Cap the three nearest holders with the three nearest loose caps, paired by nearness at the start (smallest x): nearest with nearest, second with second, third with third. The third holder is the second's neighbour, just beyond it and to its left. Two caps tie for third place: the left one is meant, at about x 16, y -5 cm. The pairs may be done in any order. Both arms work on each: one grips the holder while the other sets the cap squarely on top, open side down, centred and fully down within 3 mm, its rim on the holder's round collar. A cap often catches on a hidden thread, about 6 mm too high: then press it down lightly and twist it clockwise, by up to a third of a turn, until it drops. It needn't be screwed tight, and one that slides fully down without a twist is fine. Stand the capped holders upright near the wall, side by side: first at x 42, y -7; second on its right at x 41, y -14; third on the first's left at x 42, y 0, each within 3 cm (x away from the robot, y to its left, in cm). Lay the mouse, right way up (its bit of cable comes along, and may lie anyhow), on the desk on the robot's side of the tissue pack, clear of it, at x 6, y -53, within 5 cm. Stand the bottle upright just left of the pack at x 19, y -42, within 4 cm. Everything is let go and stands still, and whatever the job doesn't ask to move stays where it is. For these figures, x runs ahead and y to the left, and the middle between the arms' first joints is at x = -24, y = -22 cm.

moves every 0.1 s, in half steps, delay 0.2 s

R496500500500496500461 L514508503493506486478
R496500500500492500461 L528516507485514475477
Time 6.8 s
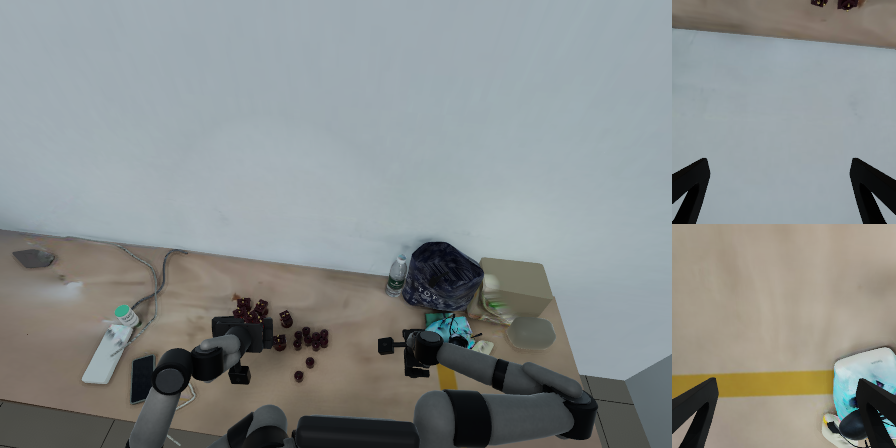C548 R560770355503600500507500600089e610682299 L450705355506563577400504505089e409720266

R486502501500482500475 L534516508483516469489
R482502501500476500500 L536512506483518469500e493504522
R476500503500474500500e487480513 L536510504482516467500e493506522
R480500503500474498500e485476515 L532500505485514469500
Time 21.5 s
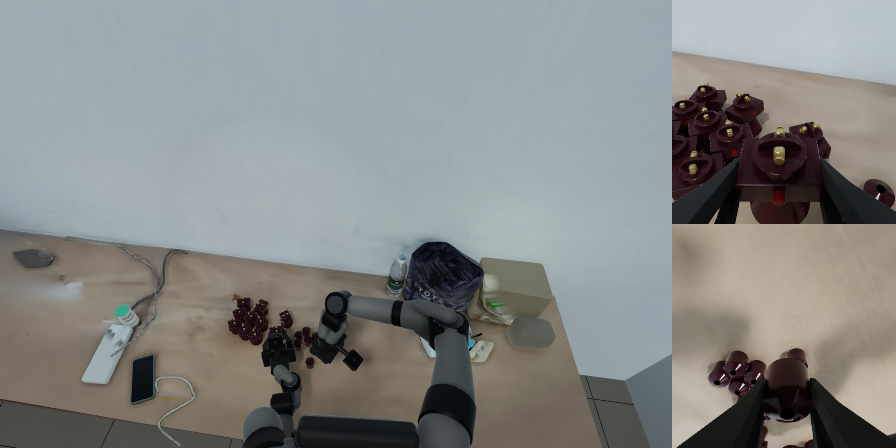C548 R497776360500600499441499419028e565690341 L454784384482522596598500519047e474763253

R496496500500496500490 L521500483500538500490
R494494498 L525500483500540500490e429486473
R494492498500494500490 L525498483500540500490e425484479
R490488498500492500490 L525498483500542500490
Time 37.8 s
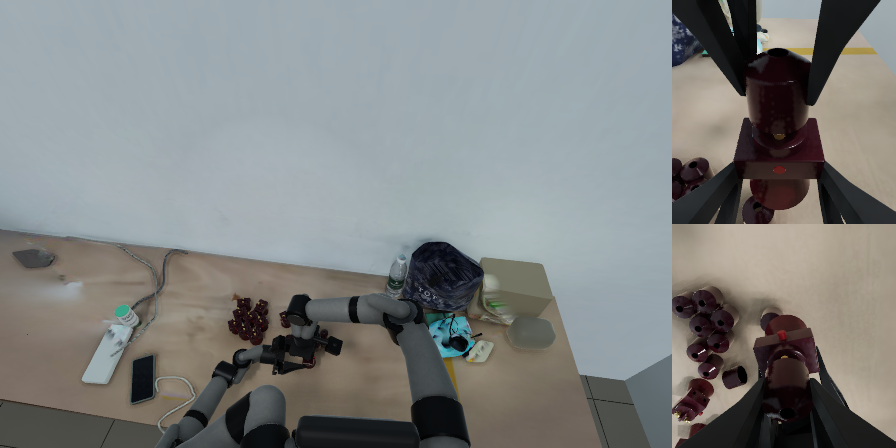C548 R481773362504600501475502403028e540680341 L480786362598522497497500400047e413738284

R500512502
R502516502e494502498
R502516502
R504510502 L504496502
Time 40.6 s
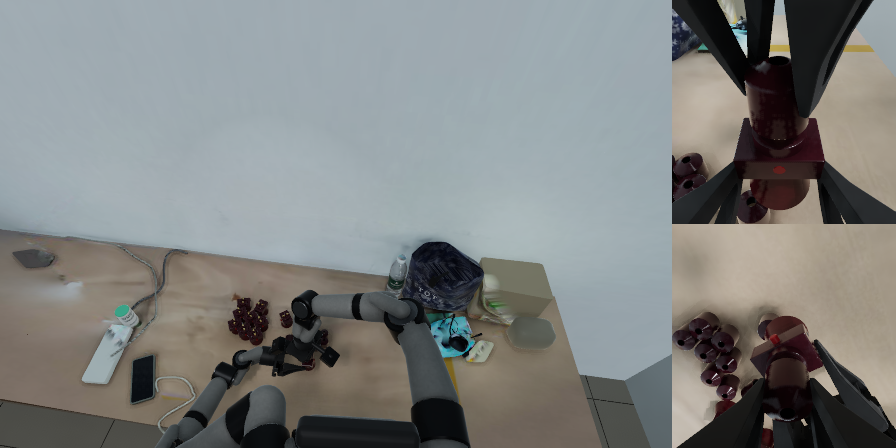C548 R480775361503600499438501421028e541678341 L479787361597522496496499400047e413738284

R504508506506616500490
R508508504504614500490
R508504500504612500490
R506504498502612500490 L502502496
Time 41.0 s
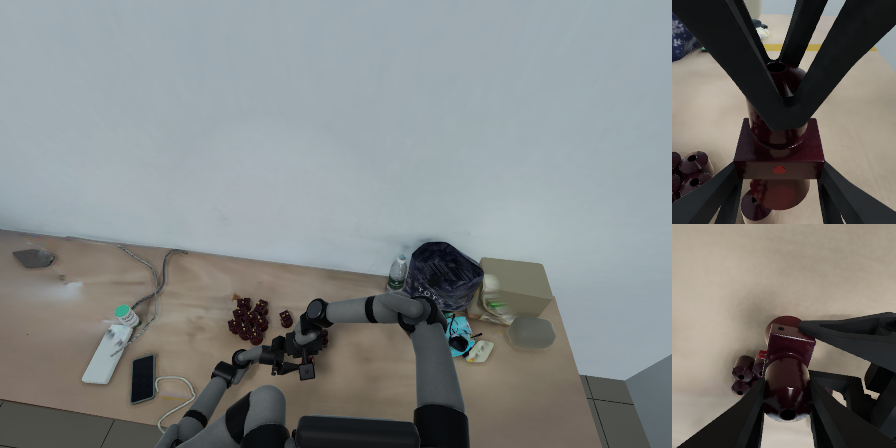C548 R480775362503600501400503494028e548674339 L479786362597523497497500400047e413738284

R504506498502612502490e511540512 L500506496
R502508496500566502490e511538512 L498508496
R500510496498518502490 L498510496
R500508496 L498510496
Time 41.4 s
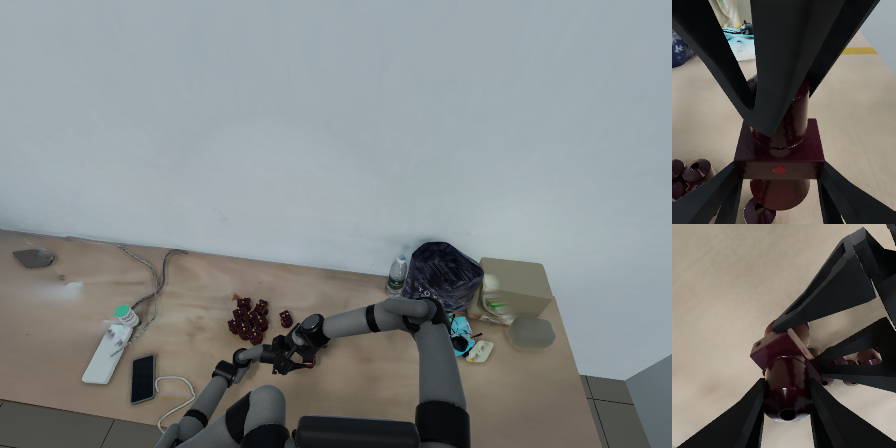C548 R481775362504600501423503564028e550676340 L480785362598522497497501400047e413738284

R500508498 L498508496
R500508498 L498508496
R500506498 L498508498
R500506498 L498506498
R500506498 L498506498
R500506498 L498506498
R500506498 L498504498
R500506500 L498504498
R500506498 L498504500
R500506498 L498504500
R498504498 L498504500
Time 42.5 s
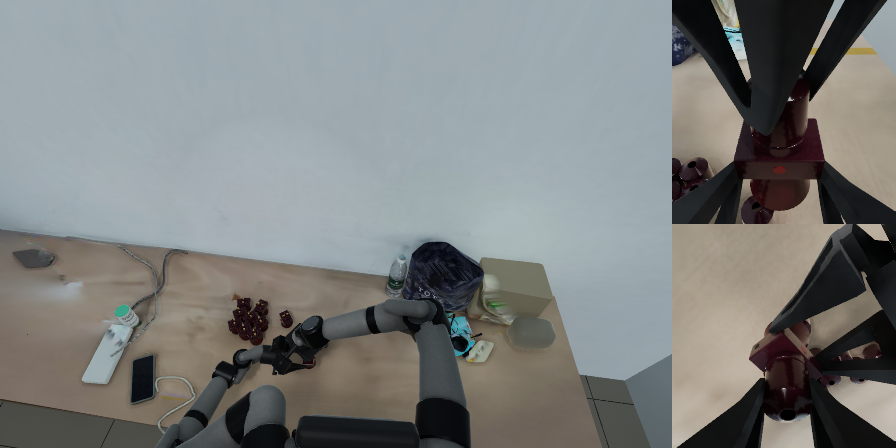C548 R481775362504600501426503568028e551678341 L480786362598521497497500400047e413738284

R500504500
hold
hold
hold
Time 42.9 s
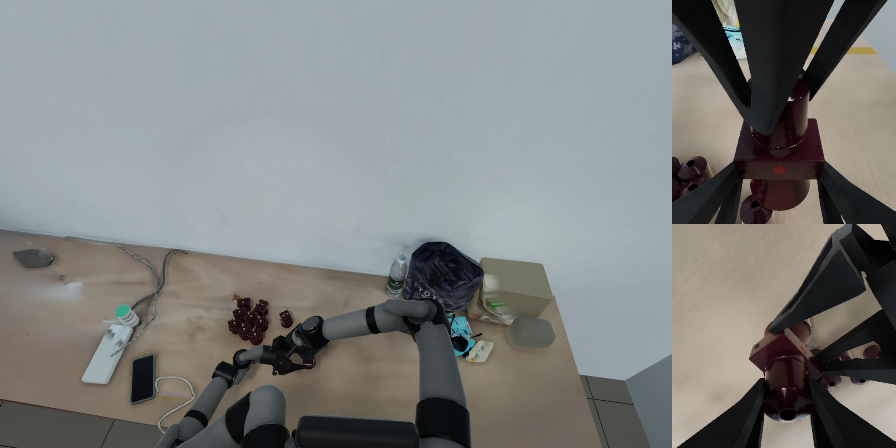C548 R481776362504600500426503568028e551678341 L480786362598522497497499400047e413738284

hold
R500496500500500500520
R500492500500500500520
R500492500500500500517
R500494500 L498504500
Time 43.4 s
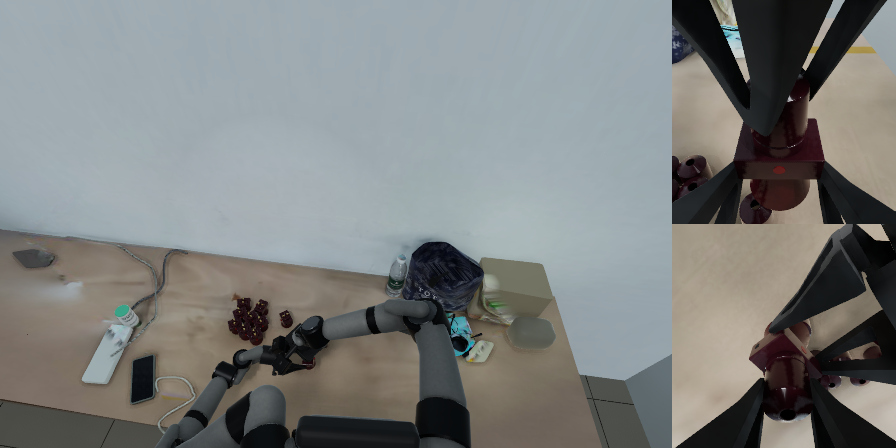C548 R481776362504600500426503567036e551678341 L480786362598522497497500400047e413738284

R500486498 L498504500
R500478498 L498504500
R504460498
R504440500
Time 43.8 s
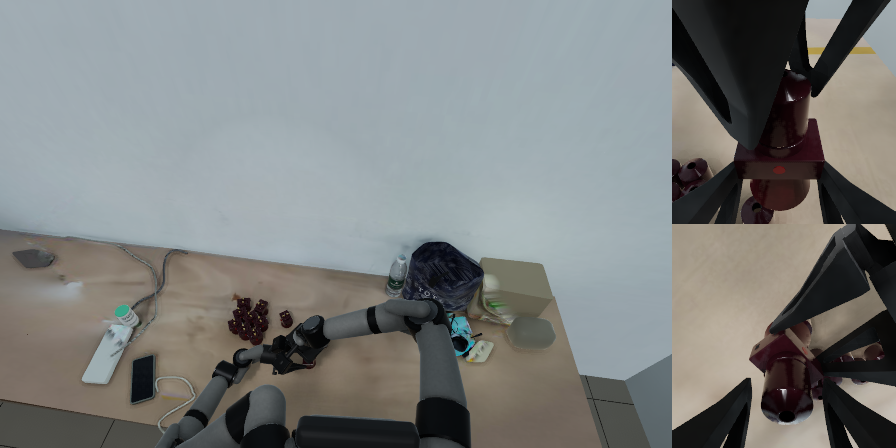C548 R481776362504600500426503568045e551678341 L480786362598522496496500400047e413738284

R530444499500500500538 L499502514500490500490
R558460497498500498538 L499502526500482500490
R576476501498500498524 L500502542498474500490
R582486504500500496505 L502498552498470500490
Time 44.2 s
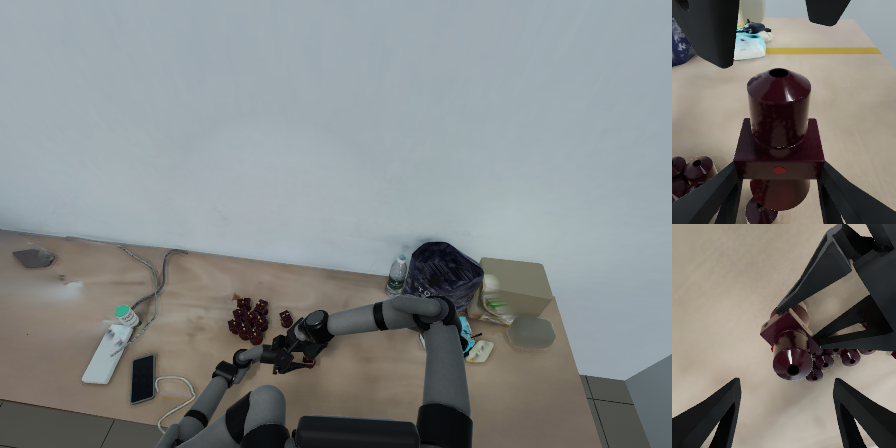C548 R482767362502600502425500566059e555672339 L480786363598522499499500400047e413738284

R564492501 L502498542500476500490
R560494505502494498500 L502498542500476502490
R566496505504488500500 L500502548500470502490
R562498505504492498500 L500500542500476502490
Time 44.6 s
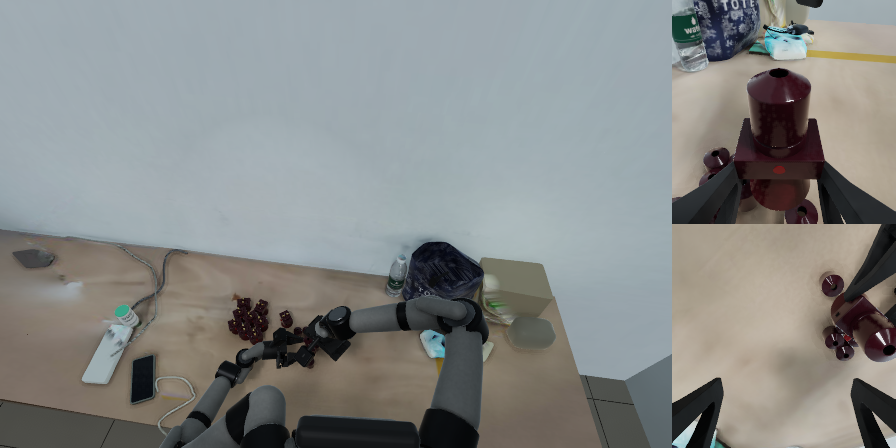C548 R498764363503600501425502566083e566666333 L480786373596521519519499402047e414740283

R561498511504492498500 L500502540500476500490
R560502509506484500500e543492472 L500502550500470502490
R558504505504488498500e539496474 L504498542500476502490
R560506507504490498500 L504498540500478500490
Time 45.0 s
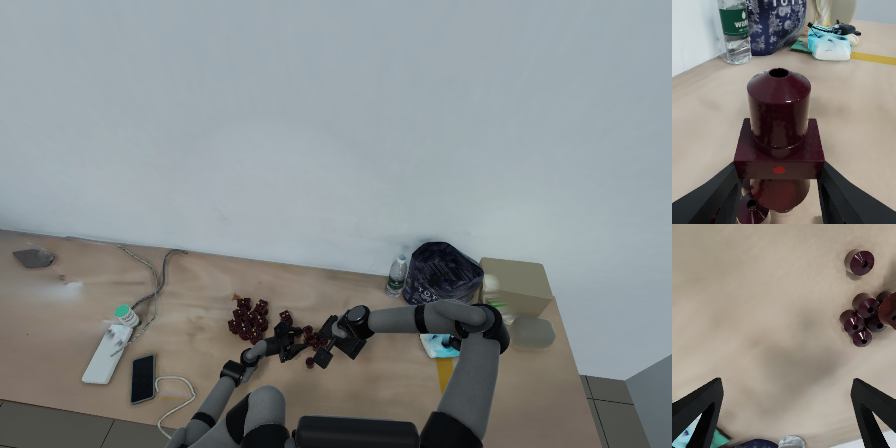C548 R509765364503600504419501559083e574663328 L479786382590522537538499408047e416742282

R562508505506482500500 L500500550500472502490e526526501
R560506505504486500500 L502498542500476502490
R559500513506488498500 L504494542502476500490
R563502515508484498500 L500498552500470502490
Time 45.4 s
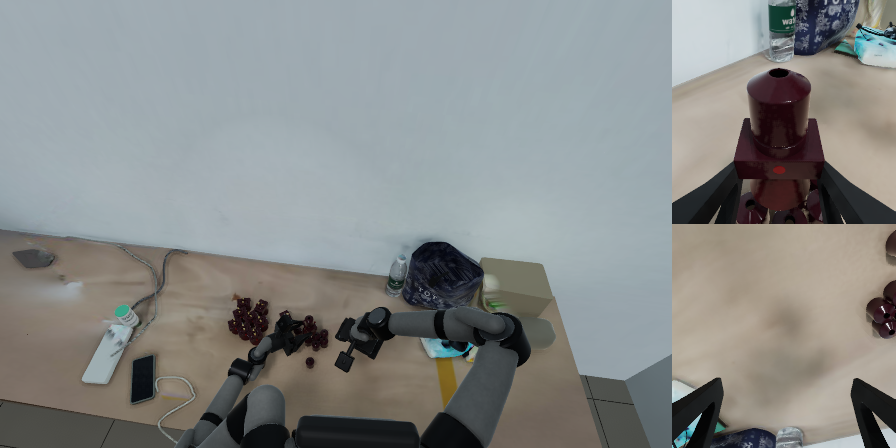C548 R522767365503600507413500550083e581662323 L480787391582523552554498416047e420746282

R561504511506488498500 L504498544500476500490
R563504511506490498500 L502494544502476500490
R563504515506484500500 L498498552500470502490
R561504511504488498500 L502498544500476502490
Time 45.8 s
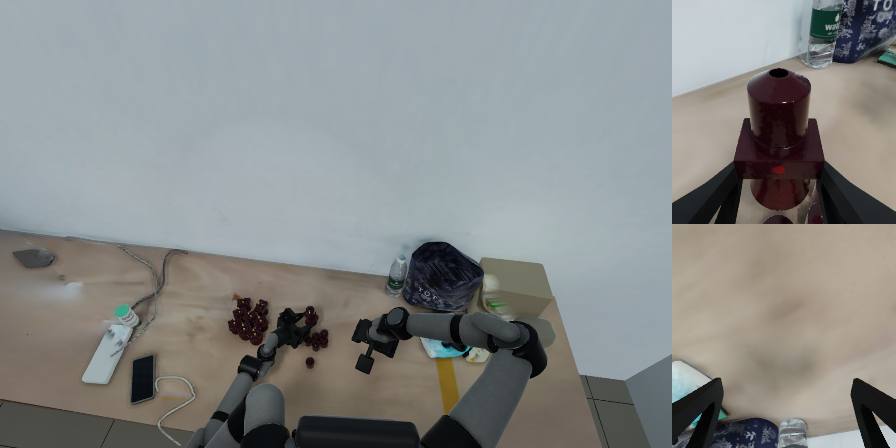C548 R533769366503599511408498540083e586661318 L480787399571523566569498427047e425751284

R565504513506490498500 L500498544500476502490
R563504511508484500500 L494502550498470502490
R560504509506488498500 L500500542500476500490
R563502513506488498500 L500498544500476502490
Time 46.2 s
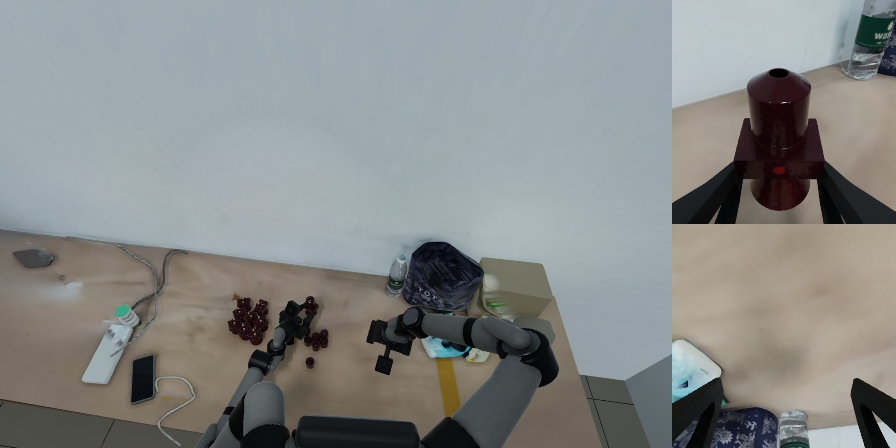C548 R545771368501599515404497529083e589660315 L480787408557524579581499442047e431754287

R563502515506482500500 L496502552500470504490
R559504511506488498500e519508483 L502496544500474500490
R560506509506488498500e521510483 L502494544500474500490
R560510507504484500500 L496498550500470502490
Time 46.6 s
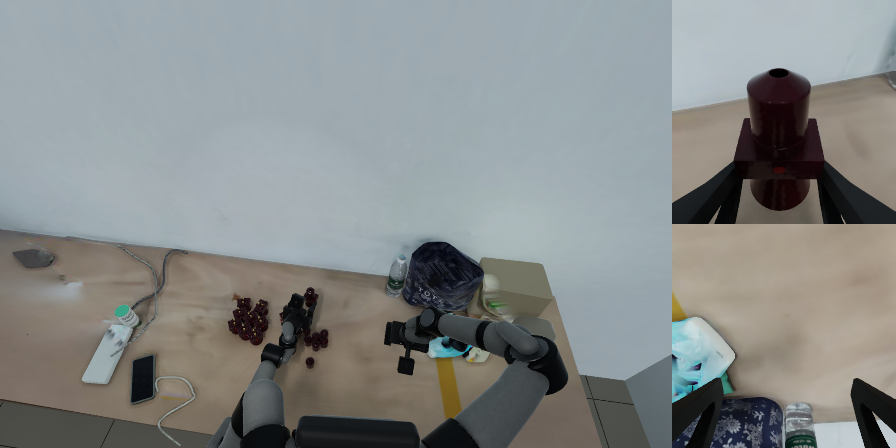C548 R556772370500598518402496519083e591660312 L479787416543525587590499456047e438758291

R556508509504488500500 L502500544500476502490
R558506509506488500500 L502498544500478500490e559512531
R562512505504484500500 L498504550498476502490e570510537
R558510505504488498500 L500504542500478500490
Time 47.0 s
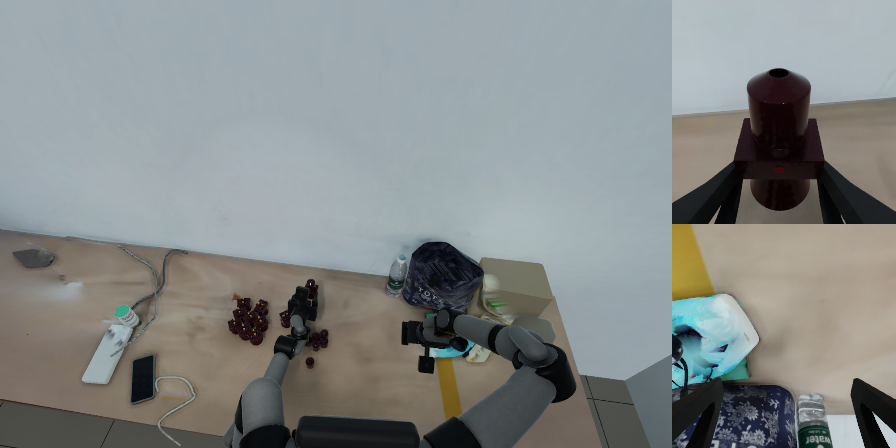C548 R569773373499597523400497508083e594662309 L480787426525525594597499475047e448760298

R558508505504488498500 L502506542500482500490
R560510507506484500500 L496514548500484502490
R560510507504488498500e516516493 L498514542500488502490e554492538
R558510505504488498500e516518493 L500514544504492500490e556488539
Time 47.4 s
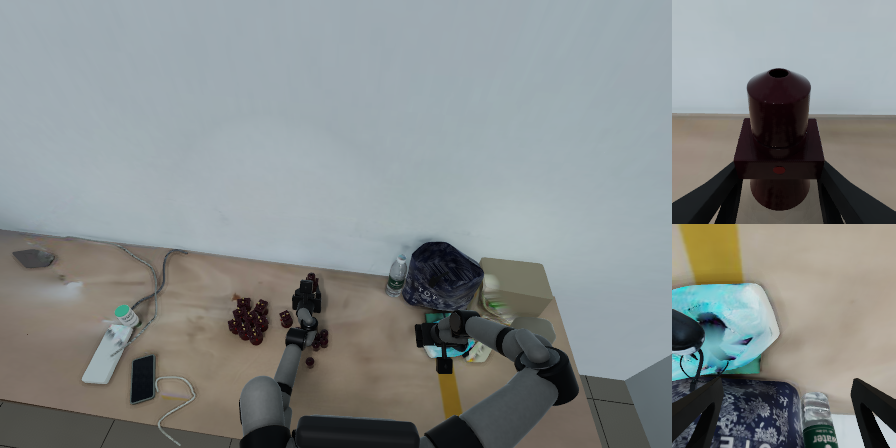C548 R580775374496597526400497496083e596664308 L480790434511527596599499488047e459760305

R559510511506484502500 L506526546504494498490
R553508512506488500500 L510532536
R555506514508488500500 L505520530
R551506514508484500500 L501514528
